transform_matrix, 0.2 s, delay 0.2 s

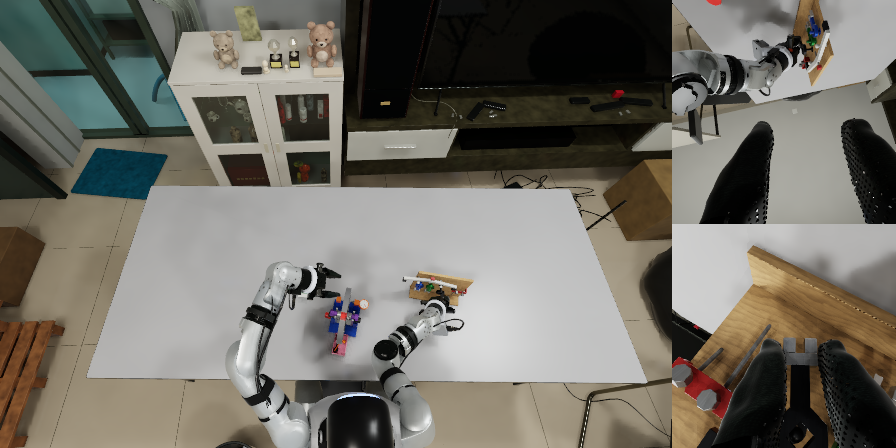R 367 -327 50, 55 -52 -66, 17 84 -52, 18. L 319 35 335, 9 -72 -69, 98 -6 19, 35. Camera 28 42 1169, 49 -1 -87, -1 -100 0
right matrix: -0.819 0.174 0.547 0.367 -0.167 0.839 -0.517 -0.327 -0.549 -0.515 -0.658 0.050; gripper: 0.018
left matrix: 0.176 0.981 0.085 0.319 0.693 -0.062 -0.718 0.035 -0.699 0.185 -0.691 0.335; gripper: 0.035

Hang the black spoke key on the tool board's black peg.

right matrix: -0.818 0.177 0.547 0.370 -0.166 0.838 -0.519 -0.329 -0.551 -0.515 -0.656 0.051; gripper: 0.000
left matrix: 0.175 0.981 0.086 0.319 0.694 -0.061 -0.718 0.035 -0.699 0.185 -0.691 0.334; gripper: 0.036
